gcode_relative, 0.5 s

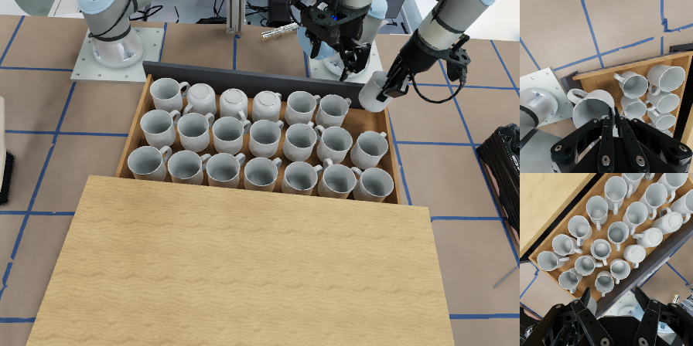R 298 215 260, -1 0 -100, -75 -66 1, 87. L 310 366 192, 0 -22 -97, 96 -28 7, 8. Camera 878 14 795, -49 7 -87, 2 100 7

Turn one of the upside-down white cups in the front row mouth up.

T1 G91 G1 X-1.0 Y-3.7 Z-0.6 A0.0 B0.0 C0.0 S87.6
T2 G91 G1 X0.4 Y-0.4 Z-3.7 A7.2 B0.3 C6.6 S0.0
